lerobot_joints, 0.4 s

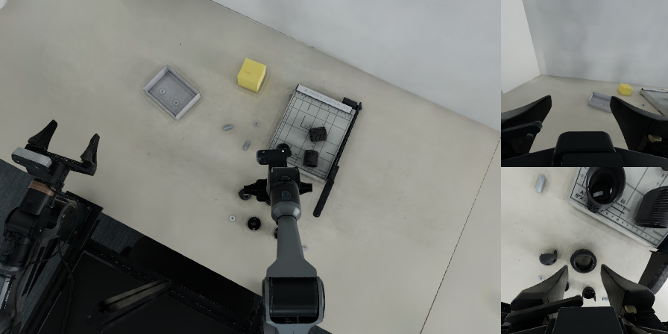R joints 27 101 -59 1 51 -2, 282 -156 66, 2 0 -100, 45 -89 0, 54. L joints 6 -1 1 3 13 -5, 183 320 206, 98 12 -15, 13 -99 2, 99. Camera 130 -156 1101, 17 8 -98, 43 -90 0
{"right_j1.pos": 27.1, "right_j2.pos": 101.0, "right_j3.pos": -59.4, "right_j4.pos": 1.4, "right_j5.pos": 50.5, "right_j6.pos": -1.7, "right_grip.pos": 54, "left_j1.pos": 5.6, "left_j2.pos": -1.2, "left_j3.pos": 1.2, "left_j4.pos": 3.5, "left_j5.pos": 13.1, "left_j6.pos": -5.4, "left_grip.pos": 100}

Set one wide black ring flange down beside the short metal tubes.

{"right_j1.pos": 26.7, "right_j2.pos": 102.8, "right_j3.pos": -56.6, "right_j4.pos": 2.2, "right_j5.pos": 45.7, "right_j6.pos": -3.2, "right_grip.pos": 53, "left_j1.pos": 5.6, "left_j2.pos": -1.2, "left_j3.pos": 1.2, "left_j4.pos": 3.5, "left_j5.pos": 13.1, "left_j6.pos": -5.4, "left_grip.pos": 100}
